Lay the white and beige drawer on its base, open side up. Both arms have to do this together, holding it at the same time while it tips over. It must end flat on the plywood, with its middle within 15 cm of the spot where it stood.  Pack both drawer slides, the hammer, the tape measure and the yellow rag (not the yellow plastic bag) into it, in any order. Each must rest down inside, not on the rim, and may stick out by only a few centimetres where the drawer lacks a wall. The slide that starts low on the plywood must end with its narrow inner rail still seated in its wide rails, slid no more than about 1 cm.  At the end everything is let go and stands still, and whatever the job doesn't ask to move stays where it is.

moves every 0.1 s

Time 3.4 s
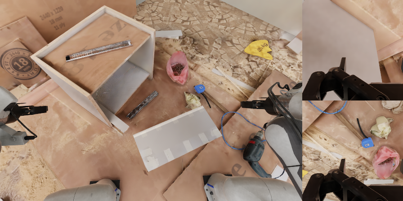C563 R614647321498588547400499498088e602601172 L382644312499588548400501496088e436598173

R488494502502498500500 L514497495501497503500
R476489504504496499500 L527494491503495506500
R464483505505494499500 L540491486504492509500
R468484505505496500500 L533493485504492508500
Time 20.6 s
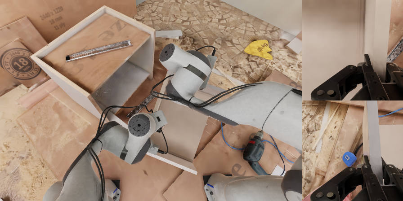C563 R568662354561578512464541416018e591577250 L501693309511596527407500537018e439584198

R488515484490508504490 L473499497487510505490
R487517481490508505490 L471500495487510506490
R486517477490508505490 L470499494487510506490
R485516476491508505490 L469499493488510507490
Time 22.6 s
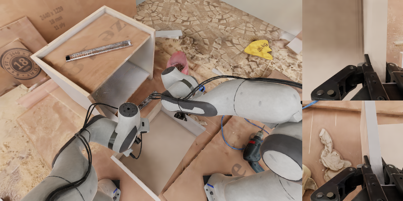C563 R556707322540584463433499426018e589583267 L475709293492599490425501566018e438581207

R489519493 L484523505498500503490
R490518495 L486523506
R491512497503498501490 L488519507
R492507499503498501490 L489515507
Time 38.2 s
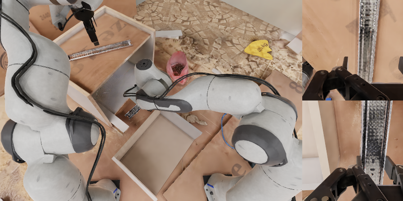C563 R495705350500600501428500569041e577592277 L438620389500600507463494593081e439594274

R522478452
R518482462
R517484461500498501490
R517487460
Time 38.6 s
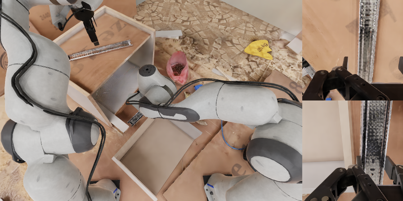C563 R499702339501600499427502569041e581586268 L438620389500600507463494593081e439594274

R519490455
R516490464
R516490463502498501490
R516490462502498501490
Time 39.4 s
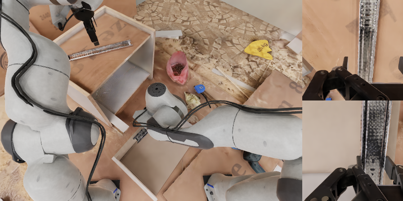C563 R508703316501600498426502567041e586578249 L438620389500600507464494593081e439594274

R516491458502498501490
R512491466503498501490
R512490464503498501490
R513490462503498501490
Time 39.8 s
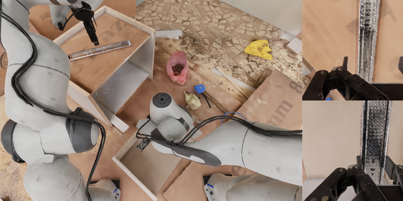C563 R513703305502600498426503567041e589576239 L438620389500600507464494593081e439594274

R514491457502498502490
R511491466503498501490
R511492465503498501490
R512493464503498501490
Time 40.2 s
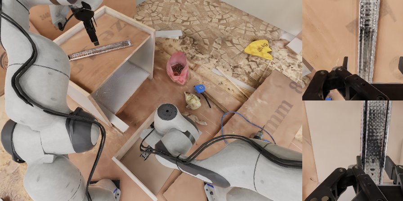C563 R517703294502600498425503566041e592575228 L438620389500600507464494593081e439594274

R512495458502498502490
R509494467503498502490
R509500468503497502490
R510506468503497502490e519504472
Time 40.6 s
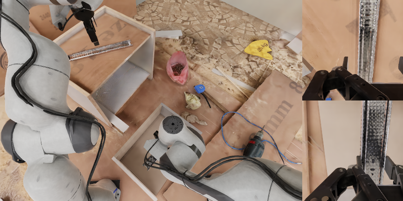C563 R521705283502600498425502566041e597576219 L438620389500600507464494593081e439594274

R510512463502497502490
R507509471502498501490
R504516477 L500511501498501500500
R501523483 L500521501495501500500
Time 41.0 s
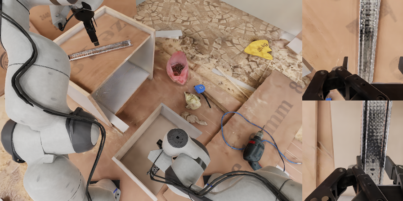C563 R526711275502600499423502564041e599576216 L438621389500600506464495593081e439595274

R499532483 L499531502493501500500
R497527485 L499526502494501500500
R493533488 L499528501496501500500
R489537492 L499528500
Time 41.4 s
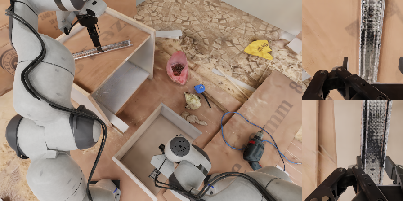C563 R528720272501600502423500564041e596576219 L438630390500600501464499593081e439596276

R487542495 L499528498
R488537497 L499523496
R488535498 L499513493
R486530498 L499504491
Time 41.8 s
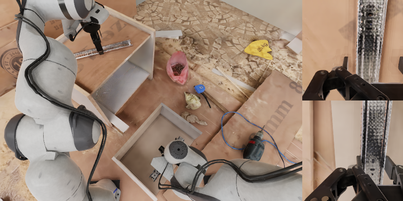C563 R529730271502600502423500564041e589576231 L438638392500600500463500593081e439595275

R486527498 L499498491
R485523497 L500497492
R484519497498500502490 L500497493
R483515499498500502490 L500498495
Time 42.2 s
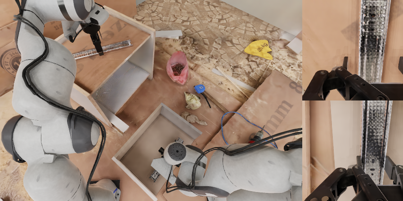C563 R529737270502600502423500564041e584577242 L438638391500600500464500593081e439594274

R483512501498500502490 L499498495
R484511503 L499498496
R484511503 L499498496
R484511502 L499497496
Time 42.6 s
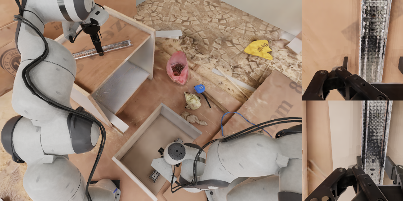C563 R529740271502600501423501564041e582578249 L438638391500600500464500593081e439594273

R484508501 L499497496
R484505501 L499498497
R484502502 L500499498
R485501502
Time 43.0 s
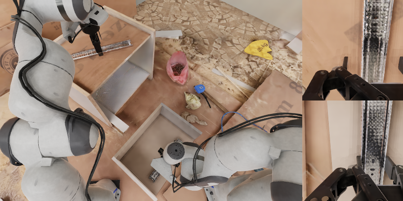C563 R529742270502600500423501564041e581580252 L438637389500600500464500593081e439593272

R485500503
R488500502
R492501501
R497501501
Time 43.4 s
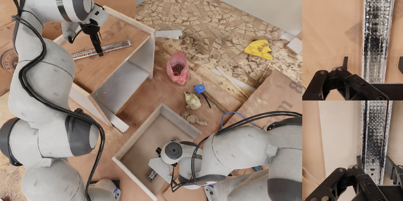C563 R525742271500600500423500564041e580580254 L438637389500600500465500593081e439593272

hold
hold
hold
hold
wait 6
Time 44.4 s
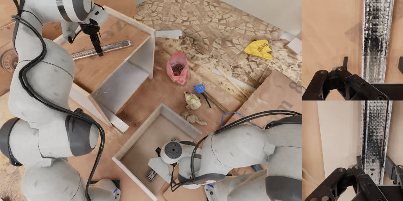C563 R525742271500600500423500564041e580581255 L438637389500600500464500593081e439593272

R501499500500500500514 L500500501500501500460
R501499500500500500513 L500500501500500500460
R501499500500500500513 L500500501500500500460
R502499500500500500507 L500500501500500500460
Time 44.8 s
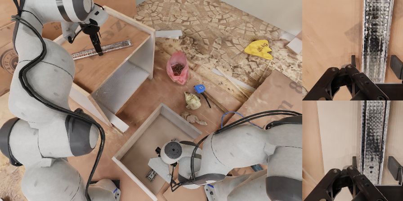C563 R525742271500600500423500564054e580580254 L438637389500600500465500594054e439593272

L500500501500500500460
R502500499 L500500501500500500460
R502500499 L500500501499500500460
R502501499 L500500501499500500460
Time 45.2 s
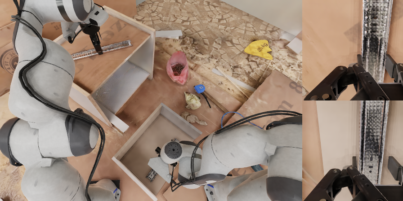C563 R525742271500600500423500564054e580580254 L438637389500600500465500594041e439593272

R502501499 L500500501499500500460
R502501499
hold
hold
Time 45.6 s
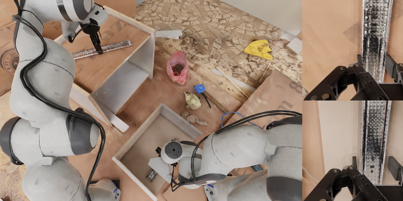C563 R525742271500600500423500564054e580580254 L438637390500600500465500594041e439594273

hold
R500485499
R500470499
R501456501
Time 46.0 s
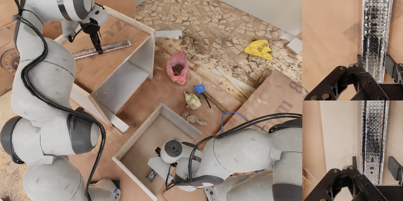C563 R524739270500600496424502565054e582579250 L438637390500600500465500594041e439594273

R503460504503499499500e521485422
R505454505505498499500e527489414
R504450505505498499500
R502446503504499500500
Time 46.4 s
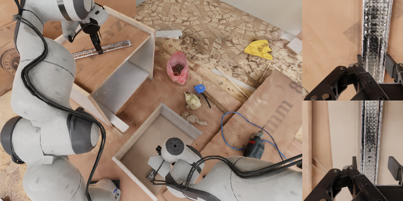C563 R525728270501600497424503565054e588576230 L438637390500600500465500594041e439594273

R500457503504499501500
R500448505503499501500 L501476498503499500490
R501439505 L503452496505499500490
R506441514501498501500 L513450487505494500490
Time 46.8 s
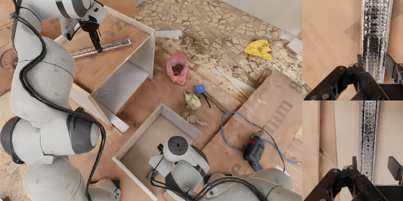C563 R527715271502600500423502564054e597577213 L438632390500600501465499594041e439594273

R506444522501496503500 L524456477504490500490
R509453527501495503500 L533470469503486500490
R507468521500496502500 L529482472501488500490
R510478526500496501533 L530491467500487500490
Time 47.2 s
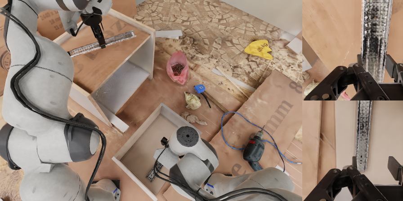C563 R530703278499600501421499561056e604580203 L446623385500600504455496589041e441591268

R513485532500495500533 L529497463500486500490
R518487541500494500530 L533499458500484500490
R515490536500495499520e491495512 L528499463501487500490
R515491538500495499511e489494515 L529500462502487501490
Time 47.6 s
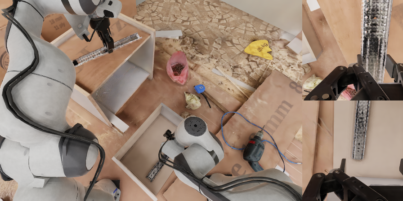C563 R536700286498600502418497557087e604580203 L454622376500600502444499583041e442587261

R515491540500494499500 L530502461502486501490
R516491544500493499500 L533503459502485500490
R512492538499495500500 L528503465503488500490
R513495540499494500500 L527506464503489500490
